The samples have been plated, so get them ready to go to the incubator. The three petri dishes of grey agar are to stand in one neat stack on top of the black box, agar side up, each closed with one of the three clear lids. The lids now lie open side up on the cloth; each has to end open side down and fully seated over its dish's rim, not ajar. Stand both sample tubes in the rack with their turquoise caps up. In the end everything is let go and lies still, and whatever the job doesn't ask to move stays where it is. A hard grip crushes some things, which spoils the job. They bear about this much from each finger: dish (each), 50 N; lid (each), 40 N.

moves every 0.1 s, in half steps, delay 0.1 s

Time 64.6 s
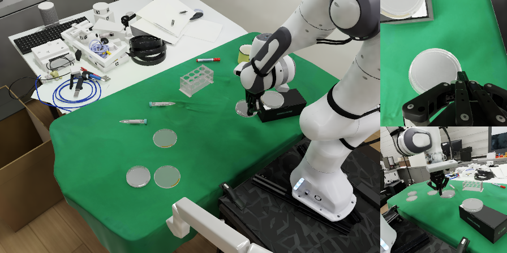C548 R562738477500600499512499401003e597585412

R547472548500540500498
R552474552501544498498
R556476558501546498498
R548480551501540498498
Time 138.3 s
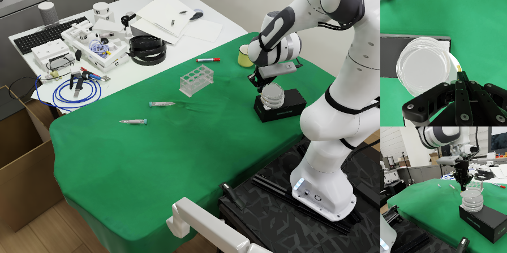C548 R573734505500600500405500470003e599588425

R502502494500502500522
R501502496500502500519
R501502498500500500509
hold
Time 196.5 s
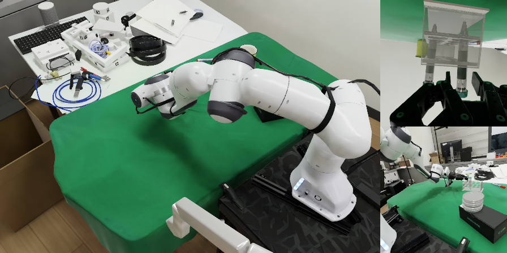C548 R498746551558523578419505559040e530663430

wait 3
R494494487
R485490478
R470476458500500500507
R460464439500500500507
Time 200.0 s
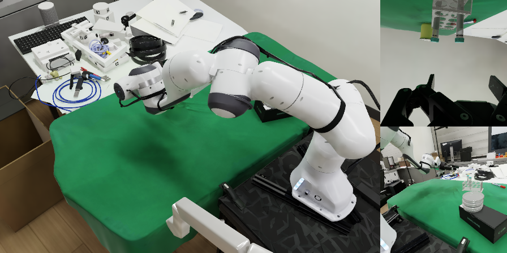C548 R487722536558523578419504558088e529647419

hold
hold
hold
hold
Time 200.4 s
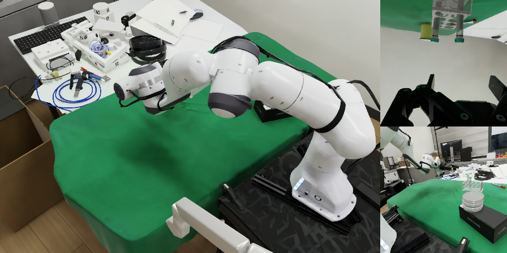C548 R486722536558523578419504558088e529647419

hold
hold
hold
hold
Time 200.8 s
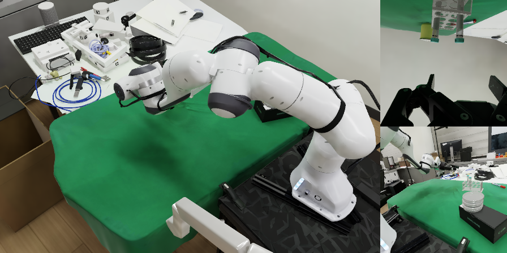C548 R486722536558523578419504558088e529647419

hold
hold
hold
hold
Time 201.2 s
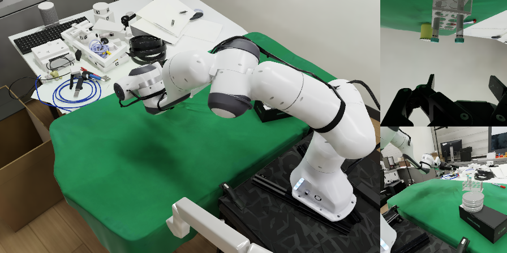C548 R486722536558523578419504558088e529647419

done
